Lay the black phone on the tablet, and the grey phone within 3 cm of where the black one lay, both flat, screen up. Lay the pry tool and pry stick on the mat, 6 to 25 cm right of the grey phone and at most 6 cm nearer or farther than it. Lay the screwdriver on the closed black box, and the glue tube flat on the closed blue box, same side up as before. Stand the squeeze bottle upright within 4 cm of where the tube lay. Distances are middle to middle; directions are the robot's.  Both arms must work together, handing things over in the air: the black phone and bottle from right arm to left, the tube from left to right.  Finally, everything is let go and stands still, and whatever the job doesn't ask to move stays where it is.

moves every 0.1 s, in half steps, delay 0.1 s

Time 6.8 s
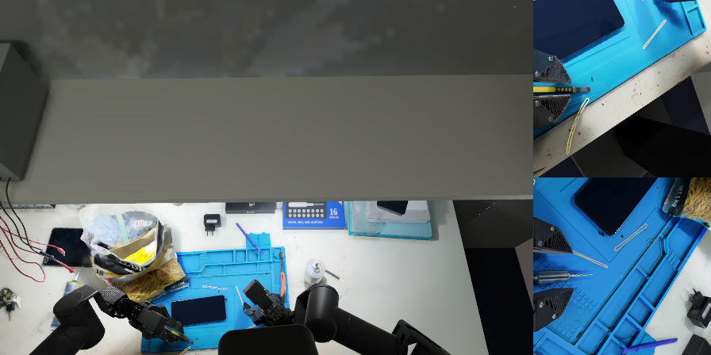C563 R487817311458582539568500573042e587759259 L435816284552582476457500410015e372721232

R502514500 L500512500
R502512498 L500510500
R502512498 L500508500
R502514498 L500510502
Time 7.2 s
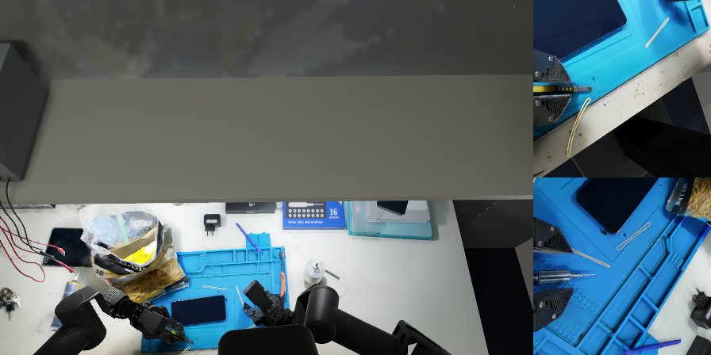C563 R487819311458582539568500573042e587759259 L435818284552582476457500410015e373723232

R504512498 L500510500
R504512498 L500510500
R502514498 L500510500
R504514496 L502510500
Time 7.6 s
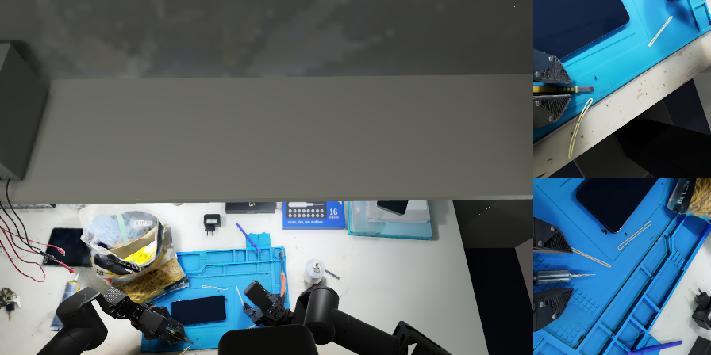C563 R487821312457581540568500573042e587758258 L435820284552582476457500410015e374725232

R500500500500500500500 L500500500
R500500500 L500500500
L500498500
hold
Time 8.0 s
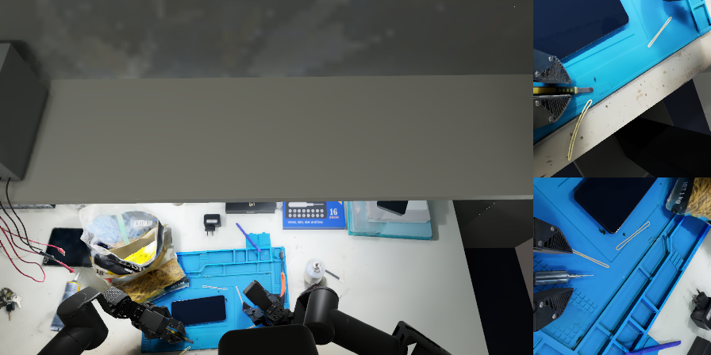C563 R486821312457581540568500573042e587759259 L435820284552582476457501410015e374726232

R502498500500500500492 L498502500
R502496500500500500492 L498504500
R502496500500500500460 L498504500500500500484
R500498502500500500463 L498504500500500500484
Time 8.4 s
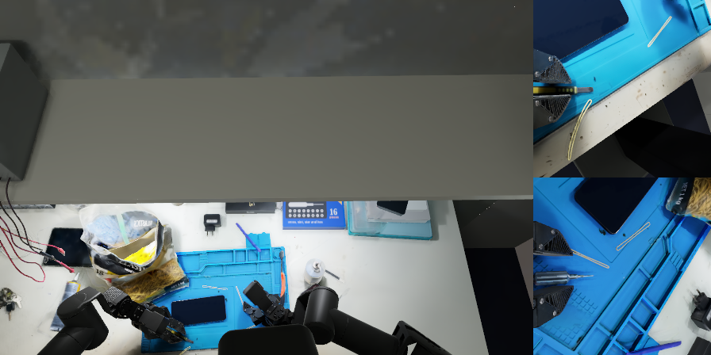C563 R486820312457581539568501573031e587759259 L435820284552582475456501410013e374726232

R502500502500500500475 L500502500500500500490
R502500502502500500485 L498502500500500500490
R502500502502500500485 L498502500500500500490
R500500498500500500485
